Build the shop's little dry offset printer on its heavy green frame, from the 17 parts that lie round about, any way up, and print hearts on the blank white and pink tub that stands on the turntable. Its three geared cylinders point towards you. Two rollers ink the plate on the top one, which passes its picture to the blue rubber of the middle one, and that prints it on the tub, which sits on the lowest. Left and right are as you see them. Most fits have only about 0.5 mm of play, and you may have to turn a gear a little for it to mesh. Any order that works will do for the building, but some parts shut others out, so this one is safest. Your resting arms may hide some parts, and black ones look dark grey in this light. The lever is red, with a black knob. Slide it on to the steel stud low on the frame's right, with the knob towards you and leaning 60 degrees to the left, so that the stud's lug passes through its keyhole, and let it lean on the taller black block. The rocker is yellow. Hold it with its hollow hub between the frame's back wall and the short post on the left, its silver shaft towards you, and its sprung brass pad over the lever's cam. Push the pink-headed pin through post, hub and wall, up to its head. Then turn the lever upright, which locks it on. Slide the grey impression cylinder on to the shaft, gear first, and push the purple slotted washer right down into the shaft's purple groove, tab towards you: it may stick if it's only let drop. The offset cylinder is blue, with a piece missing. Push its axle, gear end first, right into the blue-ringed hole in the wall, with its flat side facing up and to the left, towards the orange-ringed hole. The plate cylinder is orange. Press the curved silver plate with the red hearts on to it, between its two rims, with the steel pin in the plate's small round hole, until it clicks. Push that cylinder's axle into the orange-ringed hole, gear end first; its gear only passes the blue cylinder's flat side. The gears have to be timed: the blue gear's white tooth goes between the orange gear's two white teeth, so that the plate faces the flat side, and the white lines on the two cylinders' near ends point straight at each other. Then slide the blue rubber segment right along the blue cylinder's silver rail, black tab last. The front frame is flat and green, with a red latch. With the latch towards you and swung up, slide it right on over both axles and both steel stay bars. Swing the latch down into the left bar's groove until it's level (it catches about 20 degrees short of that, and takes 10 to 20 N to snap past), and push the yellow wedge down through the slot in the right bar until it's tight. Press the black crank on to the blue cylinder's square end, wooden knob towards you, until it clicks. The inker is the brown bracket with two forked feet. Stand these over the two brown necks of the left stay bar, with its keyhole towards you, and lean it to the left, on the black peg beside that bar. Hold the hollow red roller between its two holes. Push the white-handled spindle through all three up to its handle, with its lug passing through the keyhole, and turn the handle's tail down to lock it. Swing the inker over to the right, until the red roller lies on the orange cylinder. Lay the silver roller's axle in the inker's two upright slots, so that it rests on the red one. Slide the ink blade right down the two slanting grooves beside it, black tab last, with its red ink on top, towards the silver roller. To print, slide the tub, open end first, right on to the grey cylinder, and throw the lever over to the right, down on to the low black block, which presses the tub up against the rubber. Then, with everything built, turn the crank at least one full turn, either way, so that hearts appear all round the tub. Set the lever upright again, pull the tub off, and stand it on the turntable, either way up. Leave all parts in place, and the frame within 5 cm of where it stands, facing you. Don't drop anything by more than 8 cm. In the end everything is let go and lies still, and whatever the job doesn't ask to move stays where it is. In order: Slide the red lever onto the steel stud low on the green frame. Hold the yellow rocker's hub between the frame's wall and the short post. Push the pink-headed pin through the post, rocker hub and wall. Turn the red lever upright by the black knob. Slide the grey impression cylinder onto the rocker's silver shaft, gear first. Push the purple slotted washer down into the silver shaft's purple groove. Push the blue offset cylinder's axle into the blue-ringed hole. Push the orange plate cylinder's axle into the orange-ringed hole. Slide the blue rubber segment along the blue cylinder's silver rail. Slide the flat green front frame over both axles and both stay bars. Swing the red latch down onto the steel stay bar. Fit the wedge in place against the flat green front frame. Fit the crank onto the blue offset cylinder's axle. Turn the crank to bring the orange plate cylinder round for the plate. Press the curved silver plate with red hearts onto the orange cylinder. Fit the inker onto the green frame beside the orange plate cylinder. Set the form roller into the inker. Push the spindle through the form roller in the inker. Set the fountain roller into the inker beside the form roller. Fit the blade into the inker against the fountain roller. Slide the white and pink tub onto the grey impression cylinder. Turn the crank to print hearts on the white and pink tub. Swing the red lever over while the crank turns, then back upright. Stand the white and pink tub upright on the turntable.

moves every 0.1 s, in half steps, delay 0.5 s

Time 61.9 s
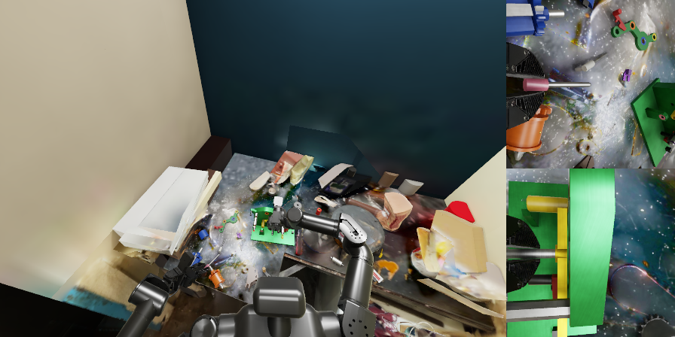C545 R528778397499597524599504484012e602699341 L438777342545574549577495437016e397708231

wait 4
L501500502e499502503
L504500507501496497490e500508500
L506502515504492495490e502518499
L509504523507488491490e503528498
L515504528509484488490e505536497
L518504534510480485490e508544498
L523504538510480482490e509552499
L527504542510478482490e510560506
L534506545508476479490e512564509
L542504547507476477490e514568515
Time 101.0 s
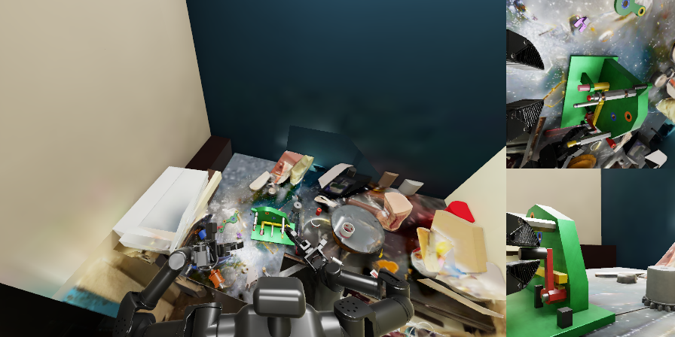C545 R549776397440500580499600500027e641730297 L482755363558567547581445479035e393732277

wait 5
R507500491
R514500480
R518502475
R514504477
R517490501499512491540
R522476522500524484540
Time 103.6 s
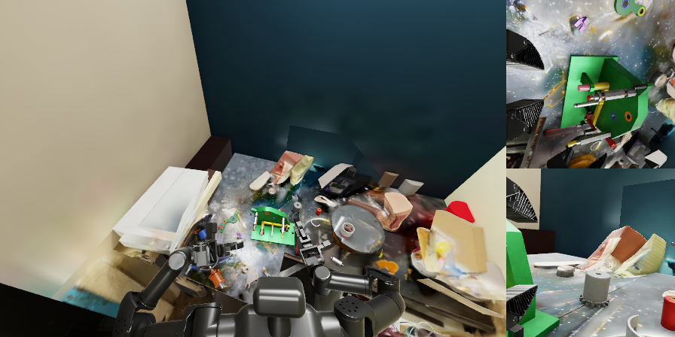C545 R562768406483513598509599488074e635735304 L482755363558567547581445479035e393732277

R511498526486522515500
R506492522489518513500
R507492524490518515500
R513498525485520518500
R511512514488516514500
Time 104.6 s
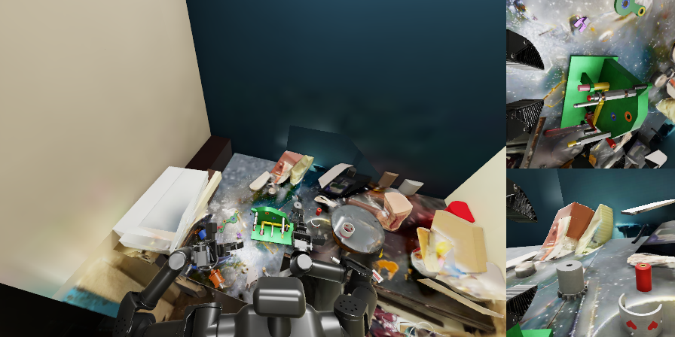C545 R567766418512534593481593468074e615749316 L482755363558567547581445479035e393732277

R510500517490512518500
R510502517488510519500
R510510520480512526500
R514502527481514530500e461500521
R514502527482514532500e460498519
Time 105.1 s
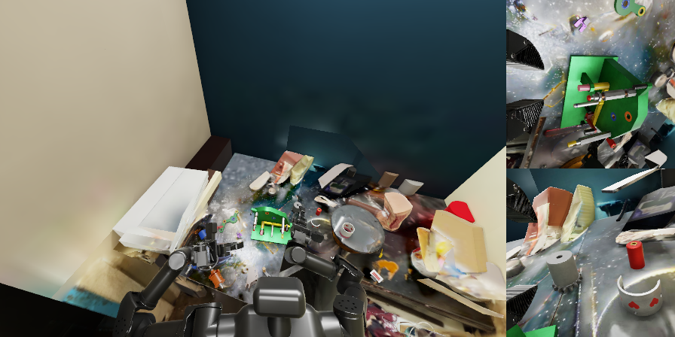C545 R570769422516550585460582459074e606753318 L482755363558567547581445479035e393732277

R515508526480512533500
R513508525481510530500
R510500517490508518500
R506502515490506518500e477498512
R504508514487504524500e475494513
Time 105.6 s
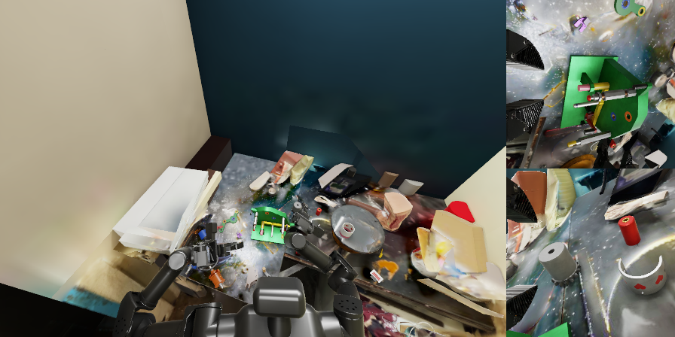C545 R572771427511566574439564452074e599753323 L482755363558567547581445479035e393732277

R508508514487506522500
R508506514488506519500
R504506514489504521500
R506506515491504520500
R504504511492502514500
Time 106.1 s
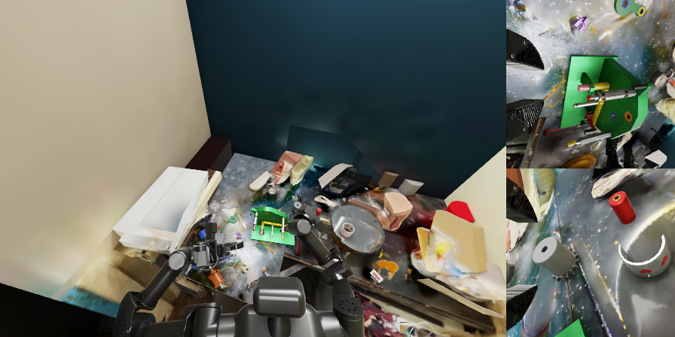C545 R574773431499577564425542448074e594750327 L482755363558567547581445479035e393732277

R502504508494502513500
R502504508494502513500
R502506508492500514500
R501504509493500511500
R502504508494502510500
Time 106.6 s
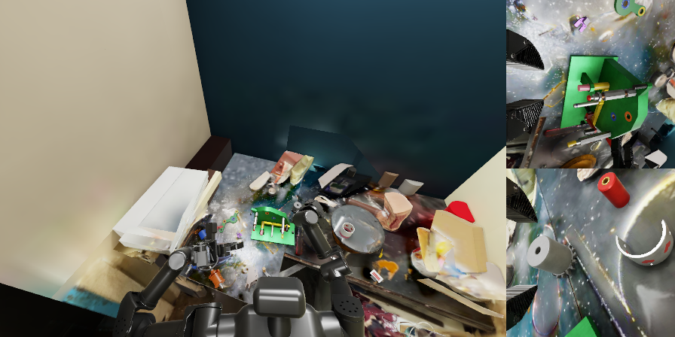C545 R576775434488582557418525448074e592747330 L482755363558567547581445479035e393732277

R499504505494502510500
R499504505494502510500
R499504505494500510500e510482508
R500506507494500510500e512482509
R510504508495502508500
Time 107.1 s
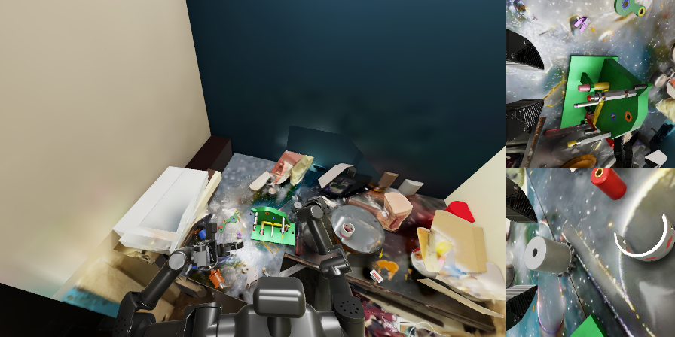C545 R577776436480583552416513447074e591744332 L482755363558567547581445479035e393732277

R504506507495500508500
R503506505494500510500
R500506504494502510500
R500502504497502507500
R497500502
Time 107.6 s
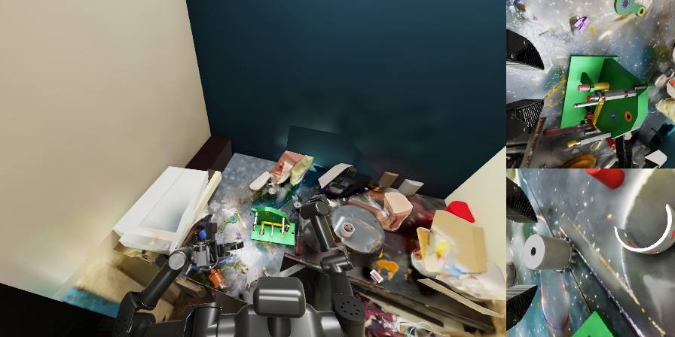C545 R577778437473583548415502448074e592741334 L482755363558567547581445479035e393732277

hold
hold
hold
hold
hold
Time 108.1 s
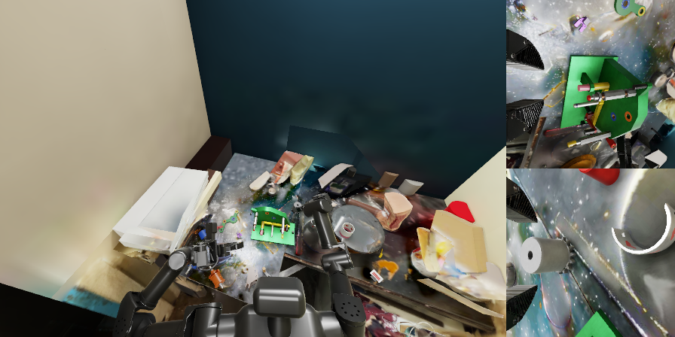C545 R578779438468583545415496448074e592738335 L482755363558567547581445479035e393732277

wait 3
R497510507
R493520511
R490524511
R493520509
R496510505
R496510505
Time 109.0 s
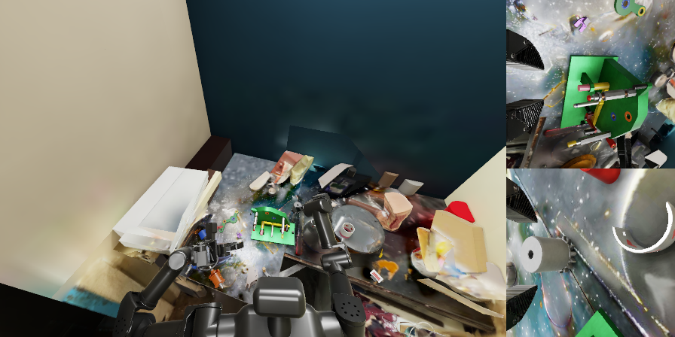C545 R578780439468583546415496448074e591738335 L482755363558567547581445479035e393732277

R495512508e503490505
R494514506e505490504
R503512505
R501512506
R496512505
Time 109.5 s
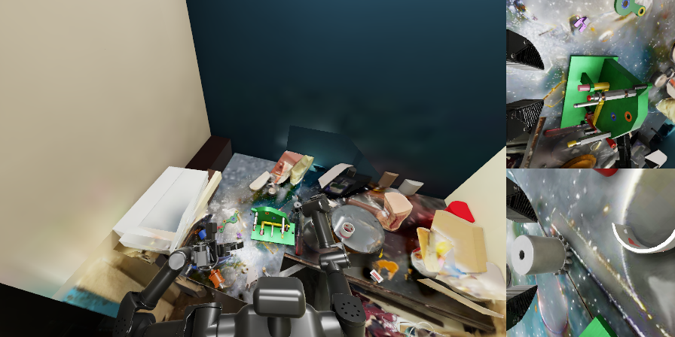C545 R576784441468583546415496448074e589738336 L482755363558567547581445479035e393732277

R496508505
R496508505
R498508504
R496506505e503490505
R498506504e503488505
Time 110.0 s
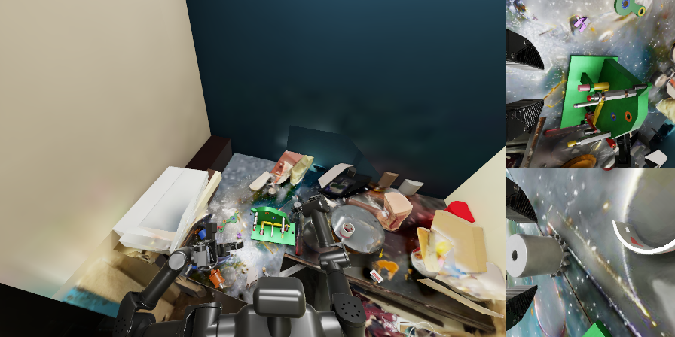C545 R575787442468583545415496448074e589737337 L482755363558567547581445479035e393732277

R505506504
R502510503
R499508503
R498508504
R499506505
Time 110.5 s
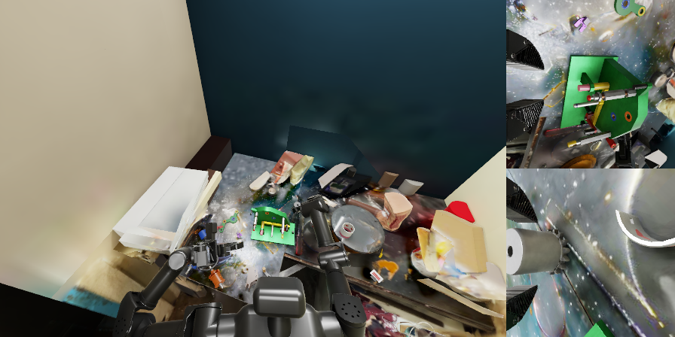C545 R573789444467583545415495448074e588736337 L482755363558567547581445479035e393732277

R496508505498498501500
R497504502
hold
hold
hold
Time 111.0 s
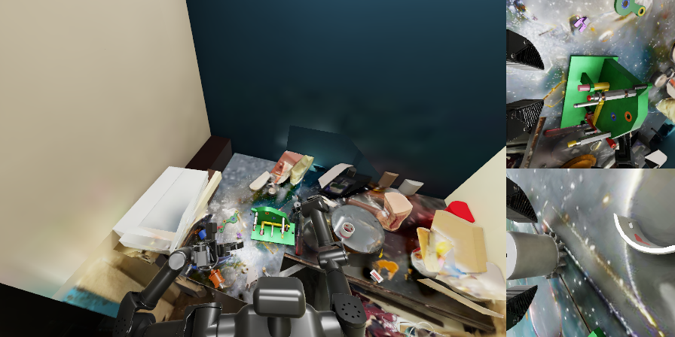C545 R574792444468583545415495448074e588736338 L482755363558567547581445479035e393732277

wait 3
R500500500500500500460
R500500500500500500460
R500500500500500500460
R501500502500502500460
R501500502500502500460
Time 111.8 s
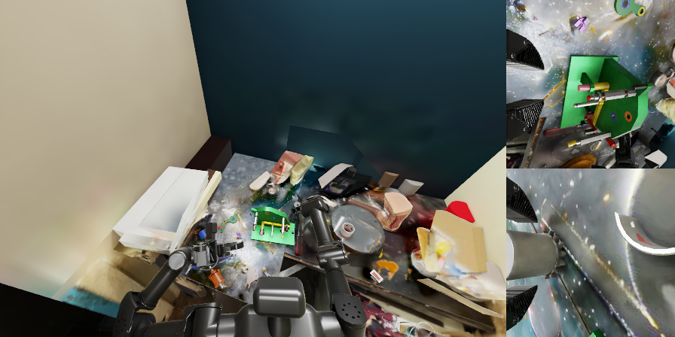C545 R573792445467583545415495447074e587735338 L482755363558567547581445479035e393732277

R500500500500500500460
hold
hold
hold
hold
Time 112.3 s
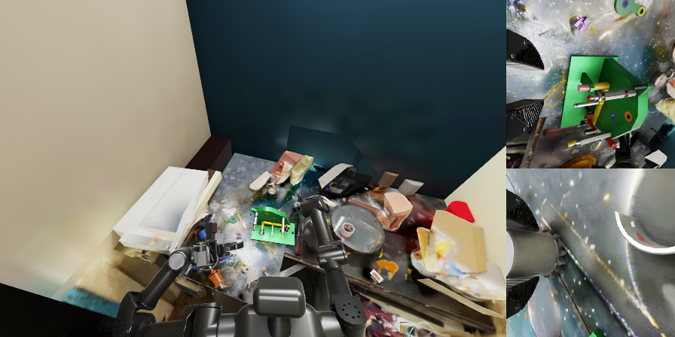C545 R573792445467583545415495448054e587734338 L482755363558567547581445479035e393732277

R500480500
R500458500
R499426510509496492490
R495408515520492486490
R485398514524486481490
R481398511526484477490
R475400508528482476490
R470400504526482477490
R464408498526482477490
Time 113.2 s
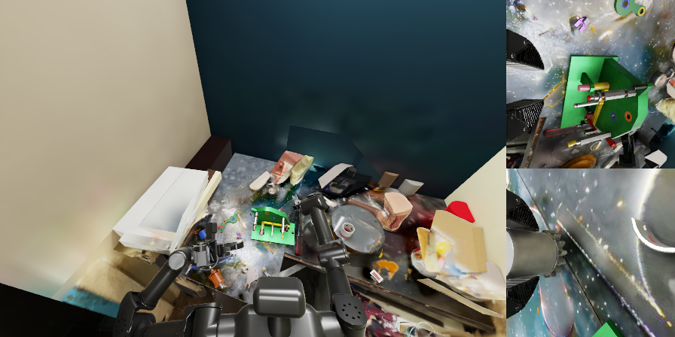C545 R572780446470582548416501445054e589733338 L482755363558567547581445479035e393732277

R459408494526480477490
R452414487526480477490
R450416483525480476490
R442426474523478477490
R442430469525478476490
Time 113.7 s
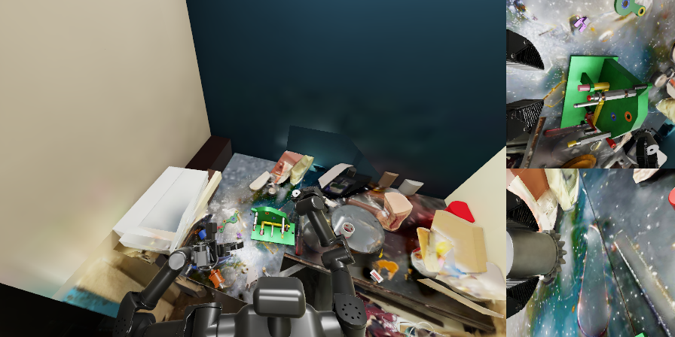C545 R566755447477575562428530437054e593733337 L482755363558567547581445479035e393732277

R440440461523478477490
R437448456522478475490
R454466467515484482490
R471480478510490489490
R484484484509494492490
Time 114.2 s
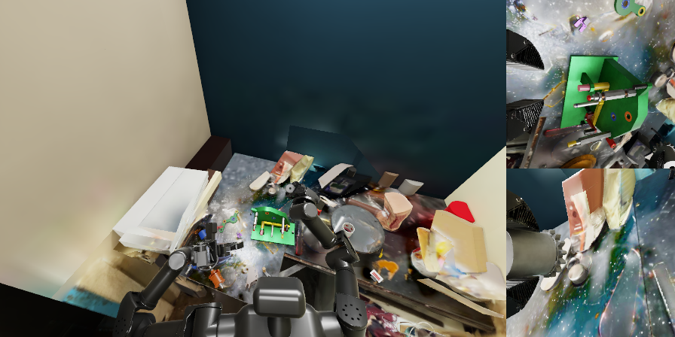C545 R552736441479565573450557435054e597731337 L482755363558567547581445479035e393732277

R481486483508494493490
R481486483507494491490
R481486483507494491490
R487488489506496494490
R487492487506494494490
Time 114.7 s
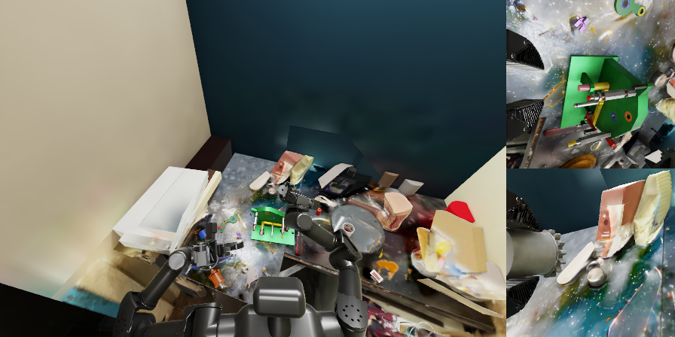C545 R541729433478559578467571437054e600729337 L482755363558567547581445479035e393732277

R485494483508494493490
R482494481508494493490
R479496480507492491490
R482492481507492491490
R482492481507494491490
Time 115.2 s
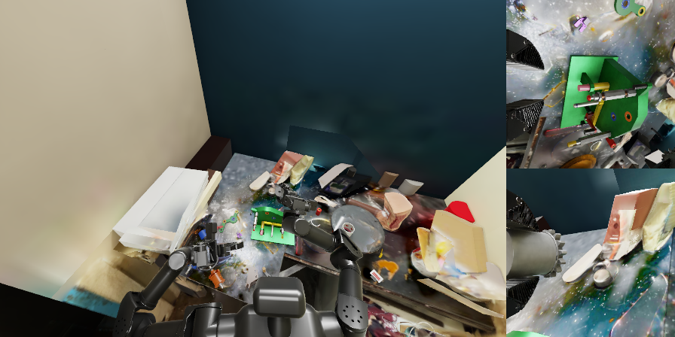C545 R537727429478557579475575439054e600728337 L482755363558567547581445479035e393732277

R487492487506496494490
R486496485506494494490
R487498482506494494490
R482500478505492492490
R482500478507494491490
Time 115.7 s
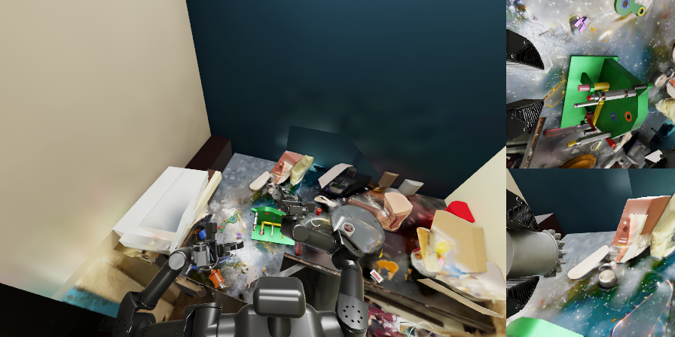C545 R532726424477554581485580442054e601728337 L482755363558567547581445479035e393732277

R483498480508494493490
R482502478505492492490
R487500482505494492490
R489502481506494494490
R488504479506494494490
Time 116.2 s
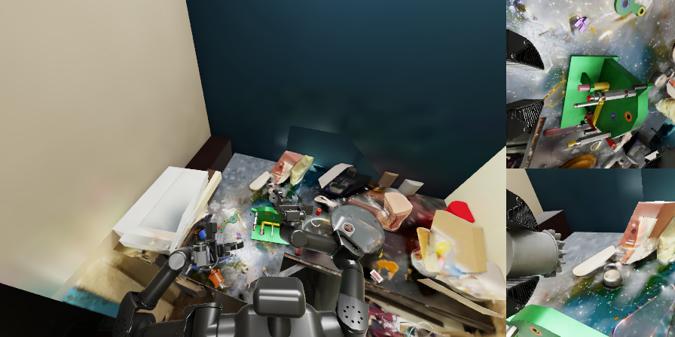C545 R528727419475552582493583445054e602728337 L482755363558567547581445479035e393732277

R488508479507494491490
R487510478505494492490
R487508478505494492490
R487508478505494492490
R488508479505494492490
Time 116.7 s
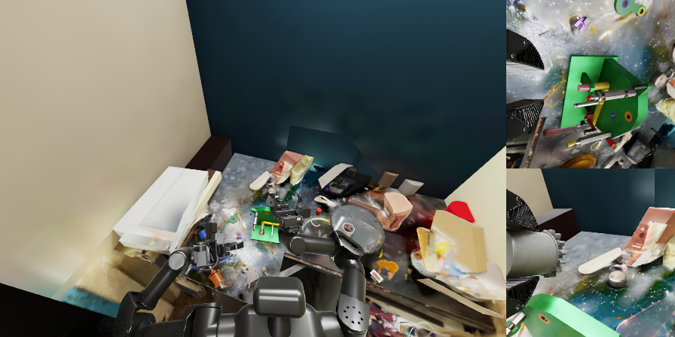C545 R524728414473551582501585448054e603727337 L482755363558567547581445479035e393732277

R493504488504496495490
R495506487504496495490
R494508482506496494490
R492514479506496494490
R493516481505494492490
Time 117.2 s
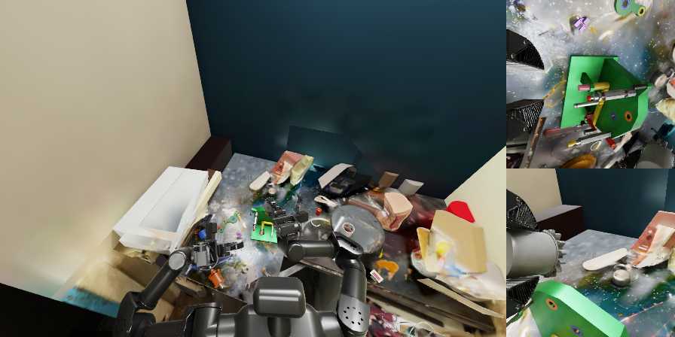C545 R520732408472550582510586451054e604727336 L482755363558567547581445479035e393732277

R493516481505494492490
R495514480506496494490
R492518479503496493490
R493514481503494493490
R495512484504496495490
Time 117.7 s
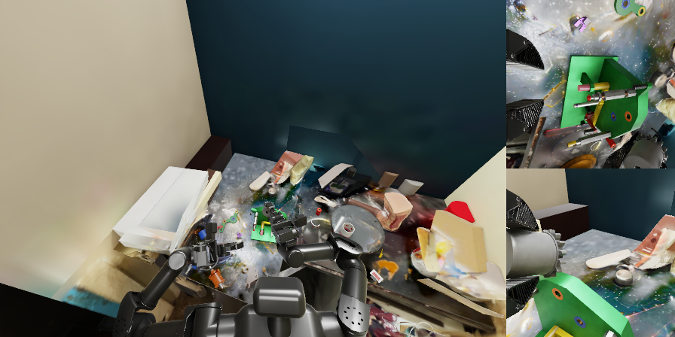C545 R518735404472548583516587454054e604727336 L482755363558567547581445479035e393732277

R498516485506496494490
R497524483505496492490
R499524482505496492490
R499524482503496493490e501524490
R499524482503498493490e502528487
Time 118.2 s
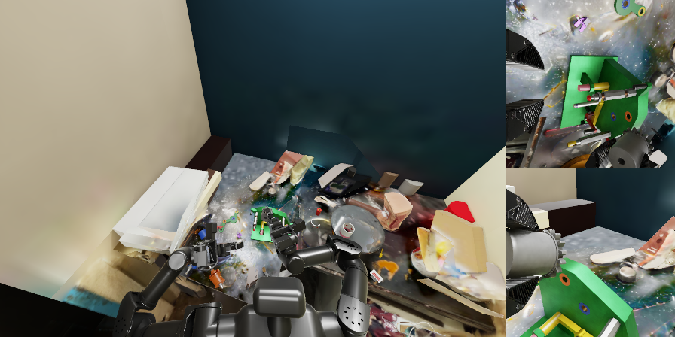C545 R516739398471547583524588459054e605728335 L482755363558567547581445479035e393732277

R500524484503498493490
R498522485501496495490
R501522486503498493490
R504522488506498494490
R503530489503498493490e506530483
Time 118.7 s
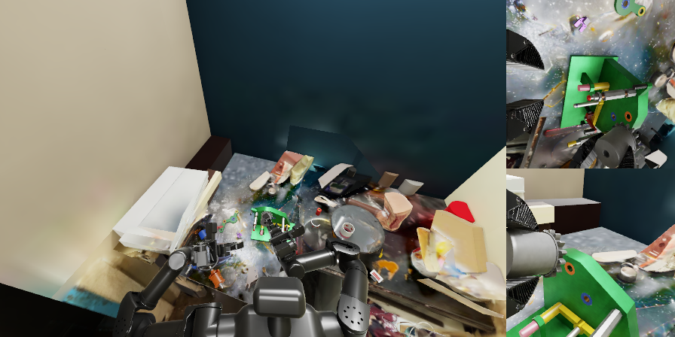C545 R516745394471546584531588463054e605731334 L482755363558567547581445479035e393732277

R504528488503498493490e507532480
R507526489503500493490
R507526489504500495490
R504528488503498493490
R506526490503498493490
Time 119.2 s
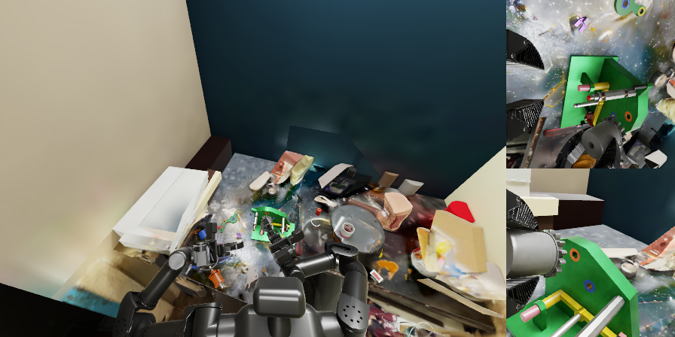C545 R516751390472545585537587467054e606735332 L482755363558567547581445479035e393732277

R507522491506498494490e508526479
R506524490506498494490e508530474
R508528490503500493490
R508526490503500493490
R508526490505500492490
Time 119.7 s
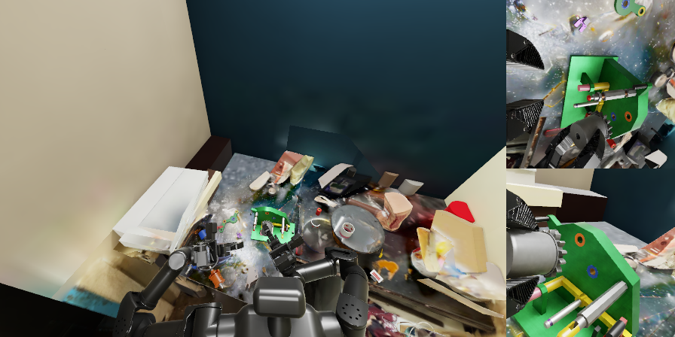C545 R517758387473544586542585469054e607740328 L482755363558567547581445479035e393732277

R507528489505500492490
R507530489505498492490
R507526491503498493490e509522476
R508524490503500493490e510524473
R508522490506500494490
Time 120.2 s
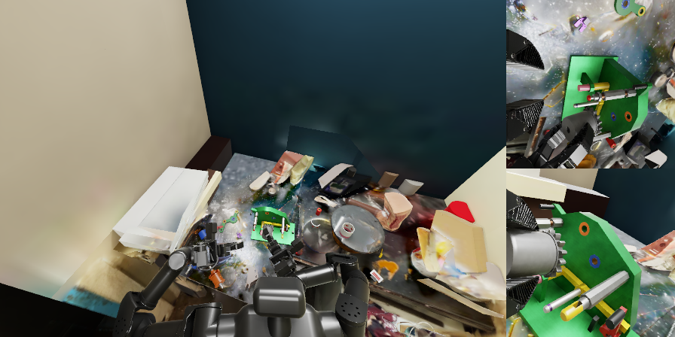C545 R518764384474542587548584474054e609745324 L482755363558567547581445479035e393732277

R508526490506498494490
R507528489505498492490
R507526489505498492490
R507522491504498495490e509516476
R507520491504498495490e508518474
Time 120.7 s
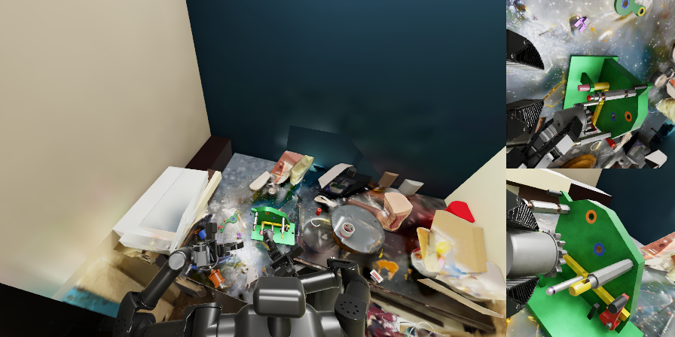C545 R520770381476540589553582478054e610749319 L482755363558567547581445479035e393732277

R508518493504500495490
R506514494
R504510495502500496490
R504510500502498496490
R505510504502498496490
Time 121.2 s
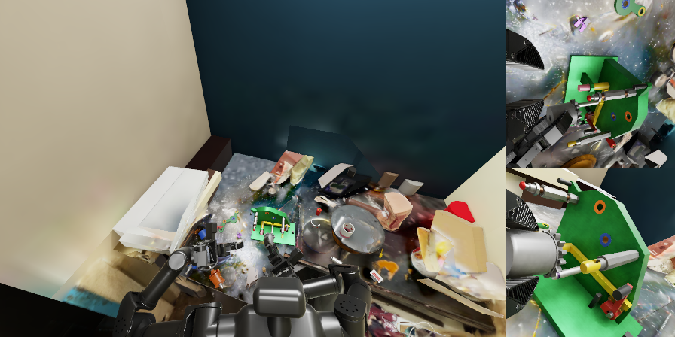C545 R521776378476538589558579482054e612752315 L482755363558567547581445479035e393732277

R506510506504498495490e507508484
R504508507e507508484
R508510505
R506506506503500498490
R504504507
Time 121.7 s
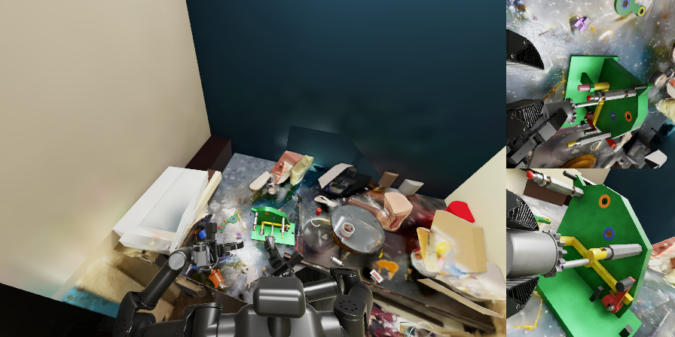C545 R522780377476537590561578484054e613754313 L482755363558567547581445479035e393732277

R503506505503500498490
R502506503
R504508502503498498490
R504506502
R505508504502498496490
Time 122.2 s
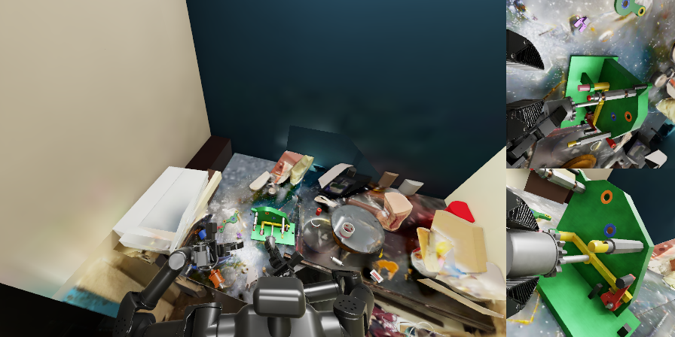C545 R523782378476535590563577486054e614754311 L482755363558567547581445479035e393732277

R503506505
R505506504
R503502505
hold
hold
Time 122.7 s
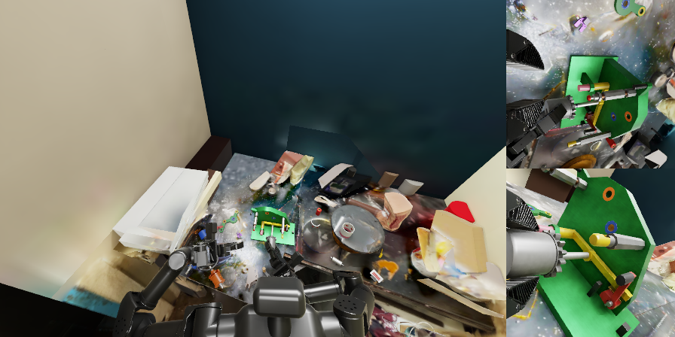C545 R523784378476534591565575489054e614754310 L482755363558567547581445479035e393732277

hold
hold
hold
hold
R503498501
